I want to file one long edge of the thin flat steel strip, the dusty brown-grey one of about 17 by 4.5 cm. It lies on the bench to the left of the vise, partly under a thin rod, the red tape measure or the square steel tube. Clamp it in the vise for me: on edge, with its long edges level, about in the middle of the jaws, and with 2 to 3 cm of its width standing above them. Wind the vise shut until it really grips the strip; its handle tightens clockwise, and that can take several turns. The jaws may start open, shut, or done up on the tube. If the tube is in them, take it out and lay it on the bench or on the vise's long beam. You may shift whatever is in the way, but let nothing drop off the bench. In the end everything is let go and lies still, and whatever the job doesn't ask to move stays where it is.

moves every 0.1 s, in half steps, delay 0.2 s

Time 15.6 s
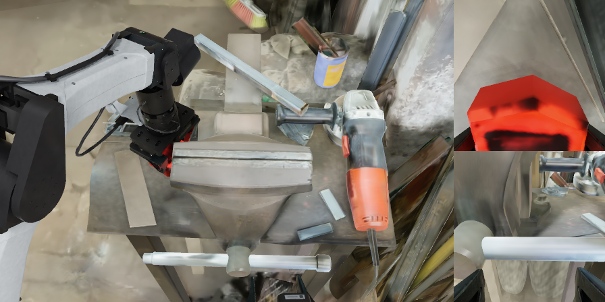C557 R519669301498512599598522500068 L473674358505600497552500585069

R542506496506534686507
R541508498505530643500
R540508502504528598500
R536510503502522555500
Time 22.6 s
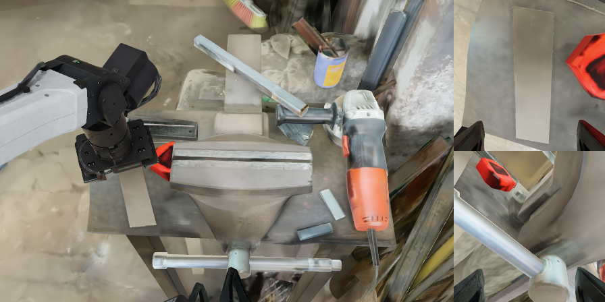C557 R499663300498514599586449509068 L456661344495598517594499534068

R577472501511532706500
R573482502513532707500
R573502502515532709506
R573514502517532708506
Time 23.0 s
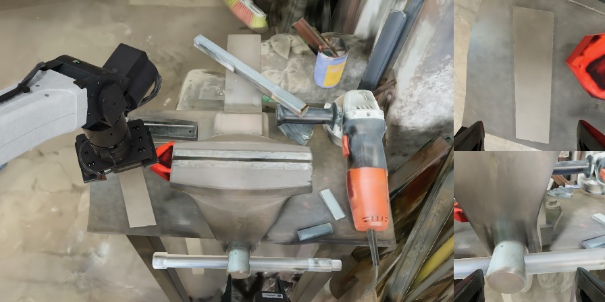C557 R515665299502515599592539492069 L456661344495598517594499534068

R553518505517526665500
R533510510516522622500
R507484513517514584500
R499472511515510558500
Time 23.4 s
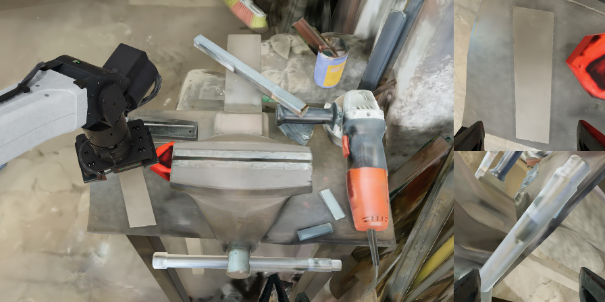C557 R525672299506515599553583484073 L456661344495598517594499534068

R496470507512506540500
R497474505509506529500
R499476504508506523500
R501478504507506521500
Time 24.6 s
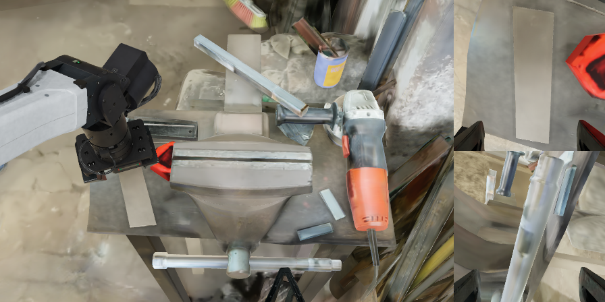C557 R524668300507510599528595488073 L456661344495598517594499534068

R500504500
R500504500
R500504500
R500504500
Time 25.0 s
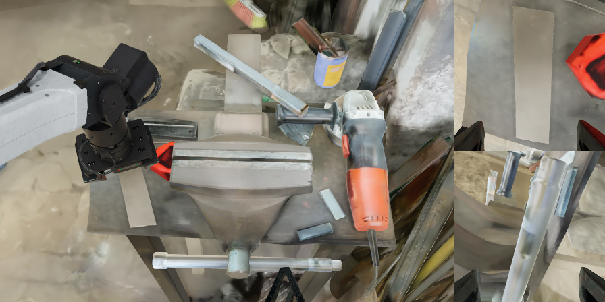C557 R524668300507510599529595488074 L456661344495598517594499534068

R500504500
R500504498
hold
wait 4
R501500522501510518500 L502518501
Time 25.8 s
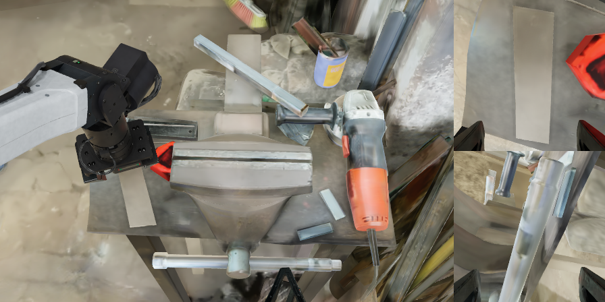C557 R525669300507510599530595488074 L456661344495598517594499534068

R503500547503522536500 L505536503
R503498561505528546500 L505556503500502500500
R501498560508526549500 L506564507
R501500535506516533460 L509556510
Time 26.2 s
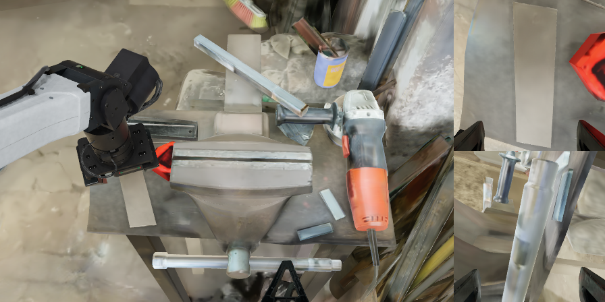C557 R525669306515511598517598487074 L455666343494599515594500533068

R502502516503508520460 L510544514506502499500
R501504504500504508460 L510532516507502496500
R500500502501502504466 L508528515507502496500
R502470501495498470475 L507524513506502499500
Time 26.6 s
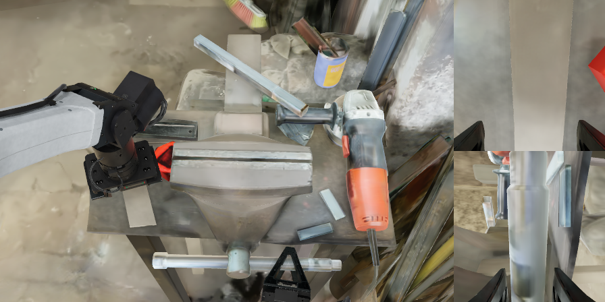C557 R525669310520511597502599489023 L456676343494599514594501533068

R506450500485492432481 L505520511
R500422500479484400481 L504518509
R494404500476478380481 L504516507
R471398499478470373490 L503516505
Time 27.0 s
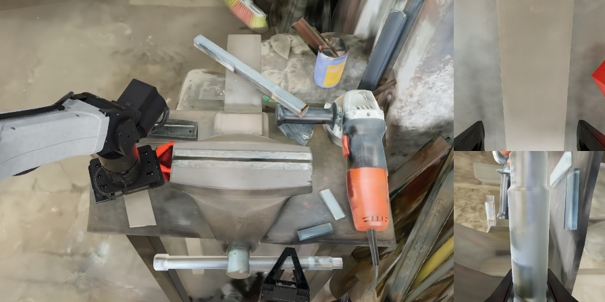C557 R526665310520511597521597485021 L456679343495599515594500533068

R451398502480464371490 L501518506
R424406503482458371490 L501518506
R400416505482452364490 L501518506
R375436505483448360490 L500518502
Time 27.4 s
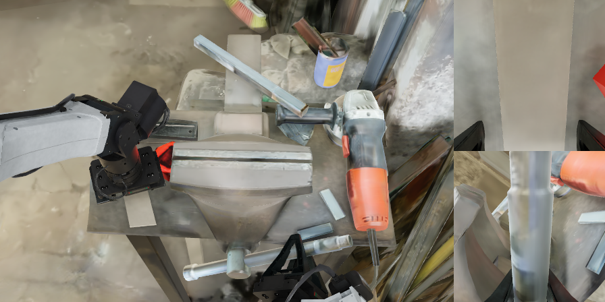C557 R526650310520509598568571480021 L456679344495599516595500533068

R363452504485446357490 L500518500
R354478504486446353490 L500516500500500500472
R348500503488448353490 L500516500500500500472
R352530500487452349490 L498516499498500500484
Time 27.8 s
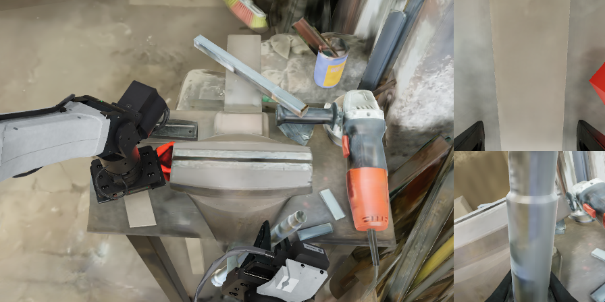C557 R512640311513507599596523486021 L456679344495598517595499532055

R358550501487456349490 L499514494
R374568499487462351490 L501508496
R388580499488466353490 L499500496
R409590498488470355490 L497480495498500500506
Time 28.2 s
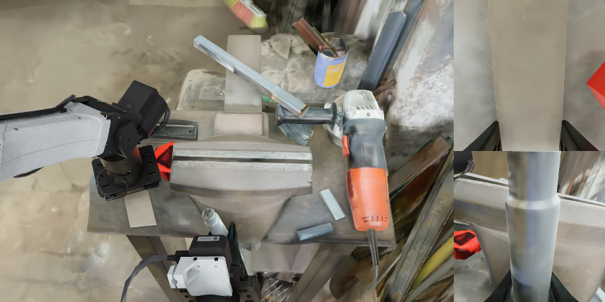C557 R496645312508507599592462495021 L456679345495598518595499532044

R425594496487474357490 L497460495
R441596496485476359490 L494432493503504505500
R455600495483478360490 L489406488506508509500
R467604494481476358490 L485378491513514511500
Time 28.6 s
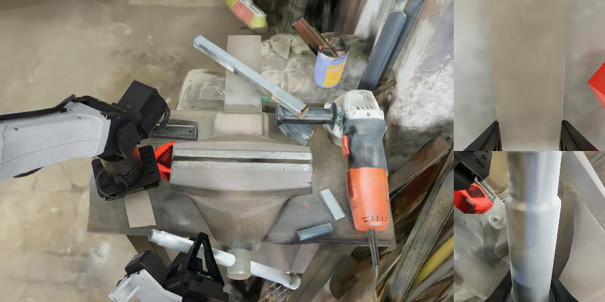C557 R488657313511507599554416500021 L456679344494599516595501532044

R480610495479476353490 L484362496520518514500
R486590493481478383490 L483360498523520517500
R488568495483480416490 L480368493522522521500
R488550495485482442490 L482378492523526525500
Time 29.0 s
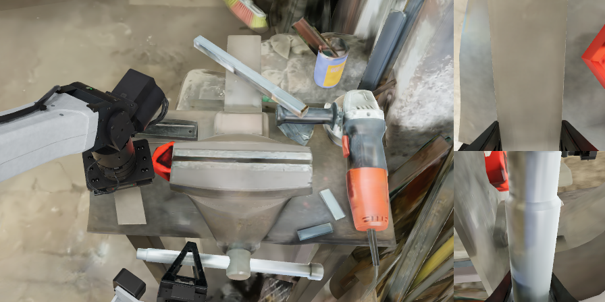C557 R486667313511506599506400506021 L454665341490597521597505525044

R486542495486484454490 L484382494526528529500
R488522495490488486540 L490386501531534533500
R488504495494492516540 L496388507536536536500
R489498472496490542539 L504392516541542541500
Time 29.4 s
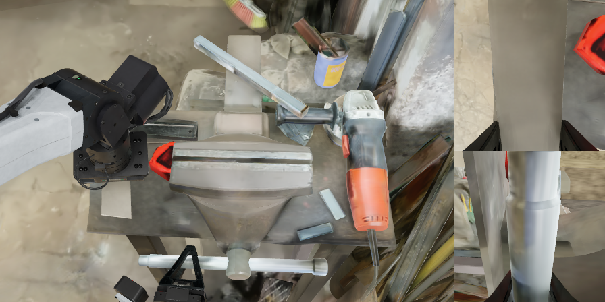C557 R485669313510507599495400508029 L454652339481593531598516511044

R488480452503490576511 L507392521544544545500
R493446438505492610505 L511392526549546546500
R496412435506494639500 L512390530551546545500
R539392457491490620500 L512390532552546545500
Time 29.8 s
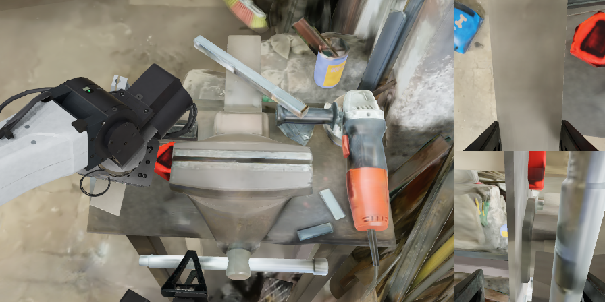C557 R486674307504512599507401512068 L457643339473583549593536490044

R578378482476484595500 L513394528553546546500
R607378500468478568500 L515396527553546546500
R611386507462474555500 L519392528552546545500
R588396507455462544500 L523390527554544542500
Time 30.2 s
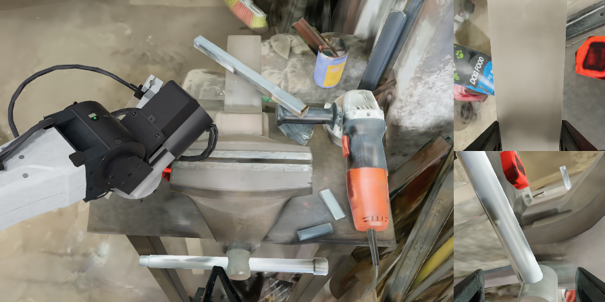C557 R499659301491521597543413523068 L461634341473566570576559474044

R571400505447452534500 L531388523555544540500
R540390511437440530500 L540394513552542536500
R517386510428428526500 L551398506551540532500
R495380512420416524494 L562406493548538527500
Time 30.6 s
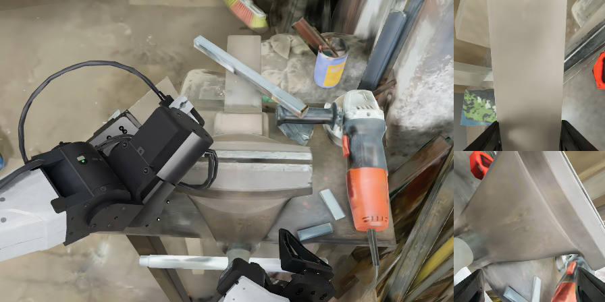C557 R518639306473537589555430546068 L466627342481546587551580468044

R486380503416408525494 L568414483547534523500
R485388500412402528480 L576420473544530518500
R484392496409398533483 L578426466543528514500
R473414490420410535485 L579430462540526511500
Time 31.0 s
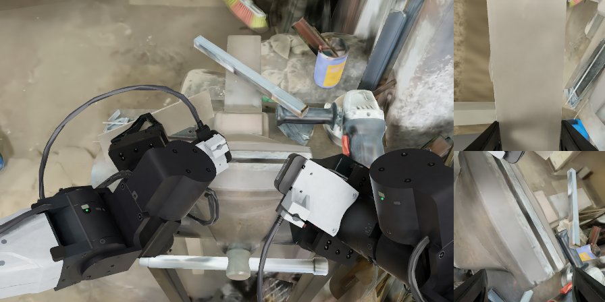C557 R523618320447561559542459581056 L477624338495530595525593472044

R463434476434424533493 L579442460537524509500
R454462458451444527500 L579446460535522510500
R453470460469462522500 L577446460535522508500
R470472462482480517500 L565442465530520503500
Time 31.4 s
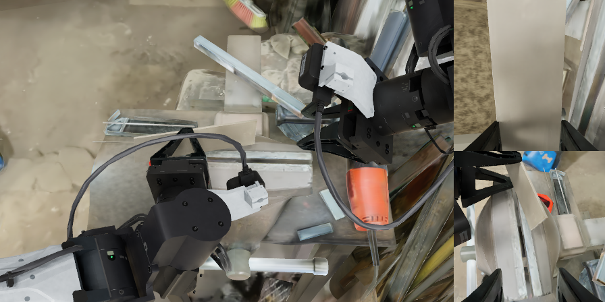C557 R520610328427567514513494599041 L491623330510517598506598482044

R478468470493488514500 L554442470527518499500
R484464479499494513500 L536442479521512493500
R485466489503496512500 L525448485518508489500
R486466495505498511500 L513452493513504486500
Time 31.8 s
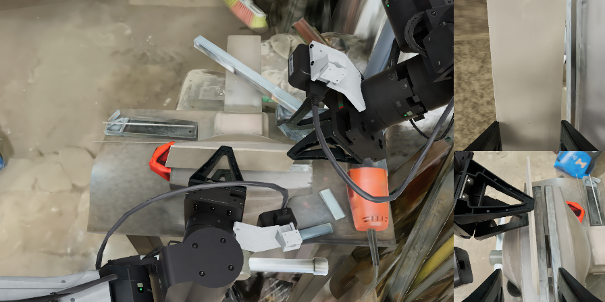C557 R518611324425566501506505600041 L502622324521508598493600493044

R487466497507498513500 L505456497508502483500
R489470497507498511500 L502458500506500482500
R491478498506498507500 L502460500506500482500
R496482499505500505500 L502460500506500482500
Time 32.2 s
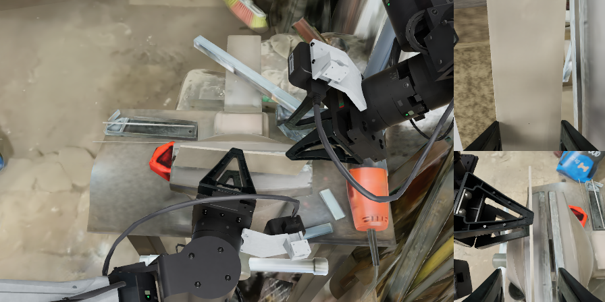C557 R517609323423564501505505600041 L503621324522506597492600495044

R498484500 L502462500506500482500
R500490500 L502466500504500483500
R502492500 L502472500503502487500
R501494498 L502476500502502491500
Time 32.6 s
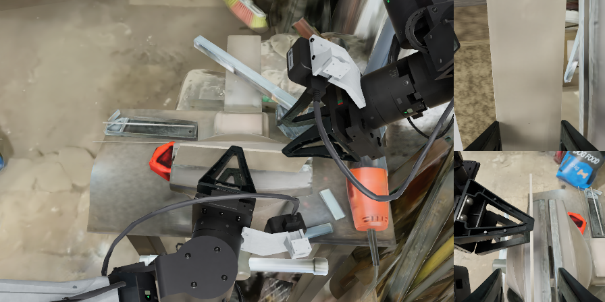C557 R516607324422562501504503600041 L503619324522504598495600497044

R501496498 L502480500500502494500
L502482500500502494500
L502486500
R502506501 L500494500
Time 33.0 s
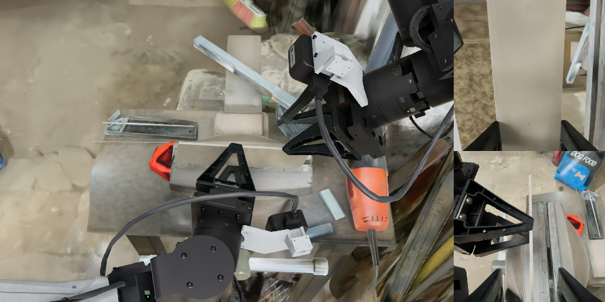C557 R516606323421561502504502600041 L503617324522503598498600498044

R502506501
R502506500
R502506501 L500504500
R502506500 L502504500
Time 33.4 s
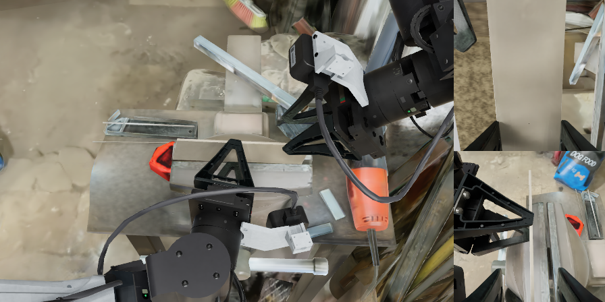C557 R516606323421561502504502600041 L503616324522502598500600498044

R502506500
R502506500
R502504500
R500504500
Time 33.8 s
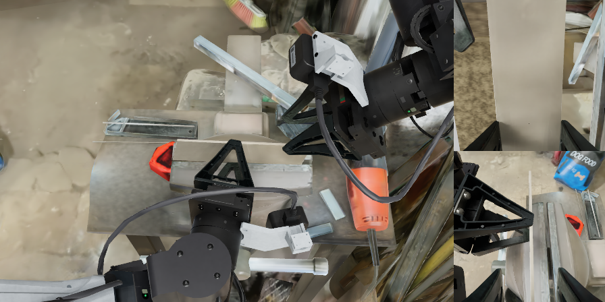C557 R516606323421562502504502600041 L503616324522502598500600498044

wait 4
R490514502500500498494
R480524503500500498494
R476530504
R477526506
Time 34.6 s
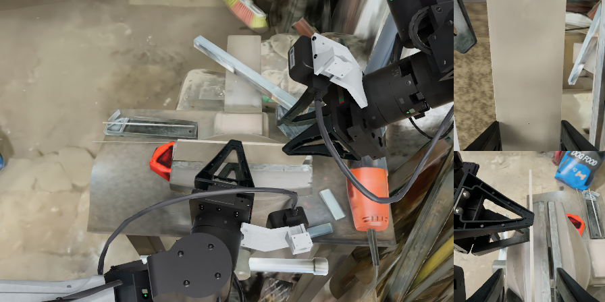C557 R515608323421562501504504600036 L503616324522503598499600498044

R482516509506502500500
R484508508509502502500
R487498507509502502493
R493492506509502502493
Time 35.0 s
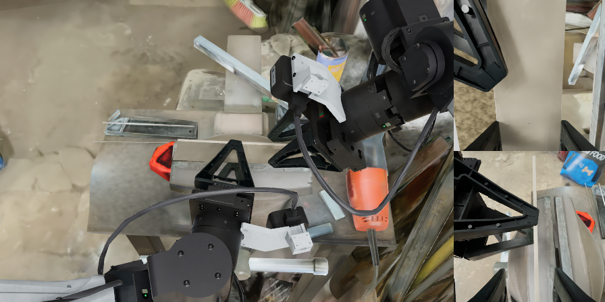C557 R512614323422562499503506600036 L503616324522503598499600498044

R498488507506502500500
R499490504
R499490502
R499490502
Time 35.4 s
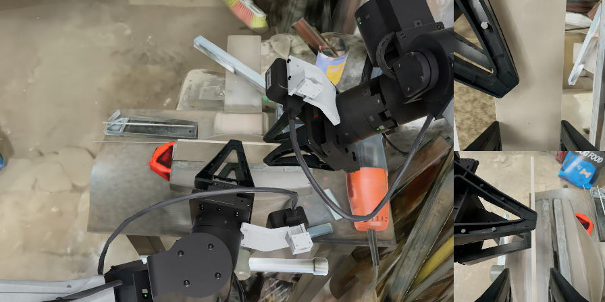C557 R511614323421562500504505600030 L503616324522503598499600498044

R499490502504502501491
R499490502504500501491
R500492502504500501495
R500496500
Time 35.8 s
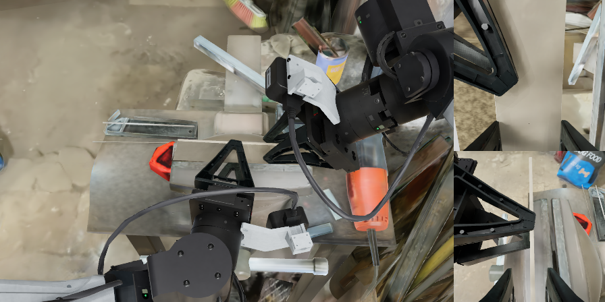C557 R511614324421562501504503600021 L503616324522503598499600498044

hold
hold
R500498500500500500479
R500500500500500500479
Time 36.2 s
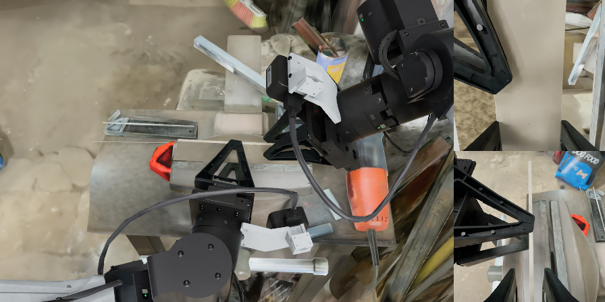C557 R511613324421562502504502600021 L503616324522503598499600498044

R500500500500500500494
R499500496
R499500496
R499500496
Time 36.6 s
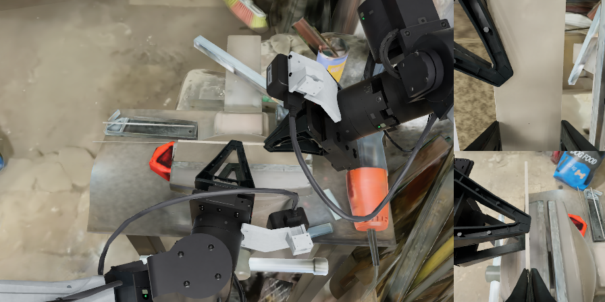C557 R512613324422562503505501600002 L503616324522503597499600498044

R499500496
hold
L498500500500498500527
L498500500500498500527
L498502500500498500516
L498504500
L498506500
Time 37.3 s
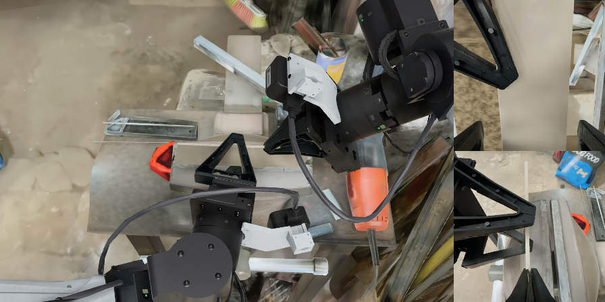C557 R511613323422562502505503600002 L503616324522502597500600498069

R499498504 L498506500
R501500510 L488506476
R500502516 L478506454
R501508529 L465506435
R502514539 L453506429
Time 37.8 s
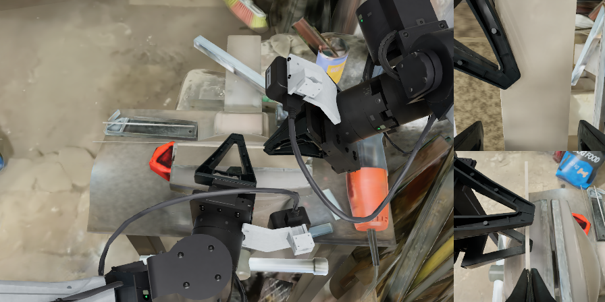C557 R511613324422562502505502600002 L503616319524502597501600498069

R500530541 L453506444499494504500
R503544538494500500499 L458512457500494506500
R503548530494500500499 L468516479500492508500
R502546526 L475520492500494508500
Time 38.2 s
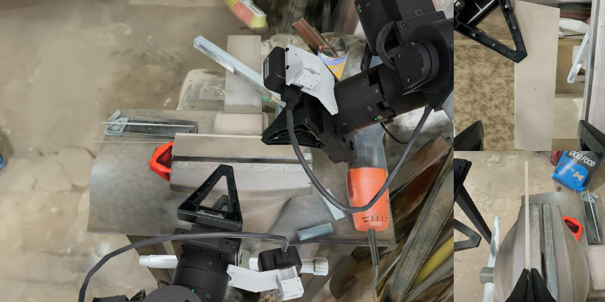C557 R511614327422562503504501600002 L499614310525501597504600498069

R501542522 L483518498500494508500
R501546520 L487516499500496508500
R502542516 L489514499500498508500
R501536514 L491514498500500508500
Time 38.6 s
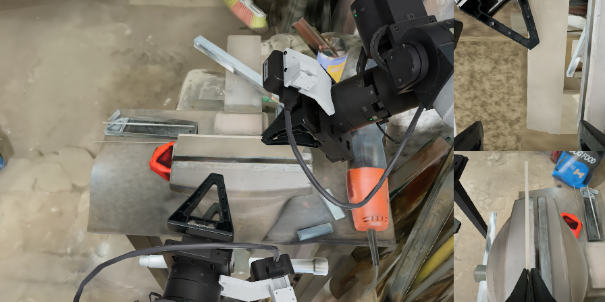C557 R511617329422562503504501600002 L497614309522501597503600498069

R501530514 L494512500500500506500
R501528514 L496506499
R501528512
R501528512
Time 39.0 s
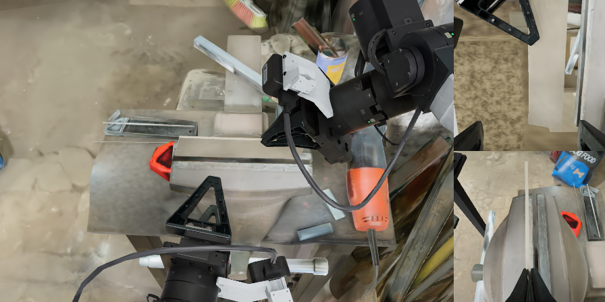C557 R511618330422562503504500600002 L497616309522502597500600498069

R502526510
R501518506
R499506502
hold
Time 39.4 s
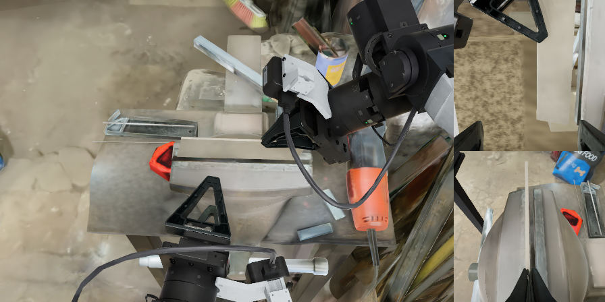C557 R512622331422563502504503600002 L496616309522502597499600498069

R497496497
R500496498
R500498498
hold
